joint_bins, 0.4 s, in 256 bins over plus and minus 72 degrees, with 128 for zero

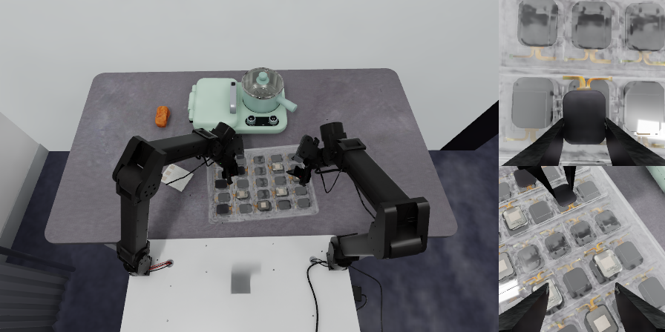R joints 8 78 53 -41 -32 -52, 284 -177 127, 24 57 -78, 92 -40 -1, 54. L joints -34 117 77 -32 17 46, 327 11 20, 4 -41 -91, -99 -12 0, 34. Camera -145 -11 916, 48 -3 -88, -3 -100 2

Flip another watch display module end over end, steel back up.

128 133 129 132 114 149 160 133 123 128 125 143 115 80
